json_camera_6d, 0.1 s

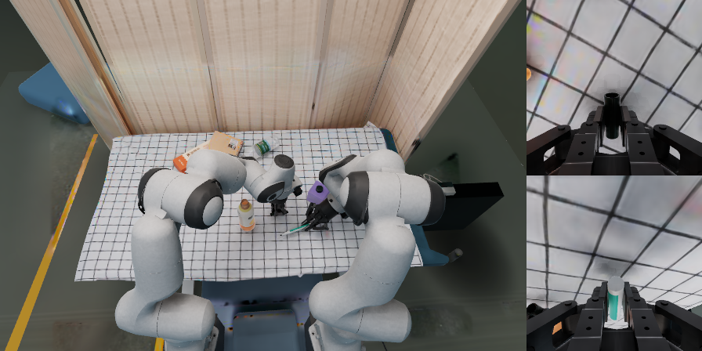R 175 204 1289, -64 61 46, 35 77 -53, 13. L 51 148 1326, -6 60 80, 51 71 -49, 15. Camera 1219, -1 -56 -83
{"right": {"position": [0.175, 0.204, 1.289], "rotation": [0.680, 0.177, 0.711, 0.350, 0.774, -0.527], "gripper": 0.013}, "left": {"position": [0.051, 0.148, 1.326], "rotation": [0.861, -0.377, 0.343, 0.506, 0.708, -0.493], "gripper": 0.015}}

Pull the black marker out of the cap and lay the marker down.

{"right": {"position": [0.176, 0.206, 1.294], "rotation": [0.682, 0.175, 0.710, 0.347, 0.777, -0.524], "gripper": 0.004}, "left": {"position": [0.052, 0.150, 1.332], "rotation": [0.860, -0.376, 0.345, 0.507, 0.710, -0.488], "gripper": 0.004}}
